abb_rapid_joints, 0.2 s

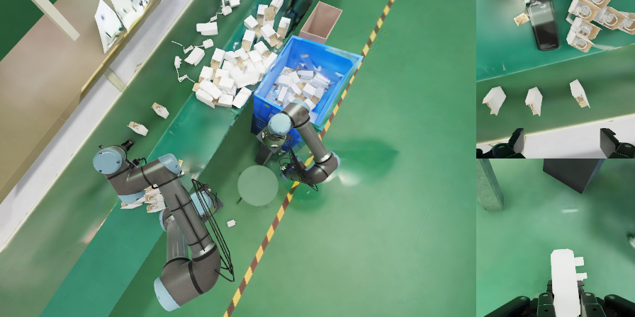R joints 268 31 77 -172 -96 -35, -217 -397 -711, 45 9 -89, 53 -83 18, 25. L joints 72 -127 111 -102 -81 -16, 371 365 420, 49 2 -87, -1 100 1, 88. Camera -159 178 1349, 16 -16 -98, -71 -71 0
T_ROB_R: MoveAbsJ [268.2,30.8,77.1,-171.7,-96.0,-34.9], vmax, fine, tool0;
T_ROB_R: g_MoveTo 24.9;
T_ROB_L: MoveAbsJ [72.1,-127.1,111.5,-102.2,-80.8,-15.8], vmax, fine, tool0;
T_ROB_L: g_MoveTo 87.6;

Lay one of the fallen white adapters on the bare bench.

T_ROB_R: MoveAbsJ [267.9,21.3,88.7,-171.7,-96.0,-34.8], vmax, fine, tool0;
T_ROB_R: g_MoveTo 0.0;
